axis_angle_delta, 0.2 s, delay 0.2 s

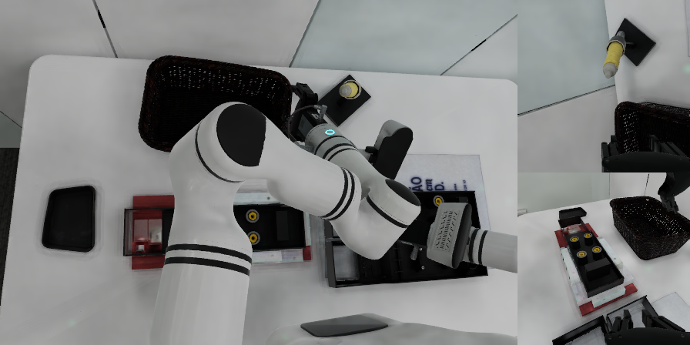R 216 -101 109, 28 65 -71, 92 -39 0, 16. L 421 44 197, 70 13 -70, -72 16 -68, 45. Camera 148 208 858, 22 -14 -97, -4 -99 14

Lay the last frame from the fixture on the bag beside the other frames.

right position: 0.0 0.0 0.0; gripper: 1.6
left position: -0.8 4.0 -0.6; rotation: -0.52 0.24 0.82 18.1; gripper: 4.6
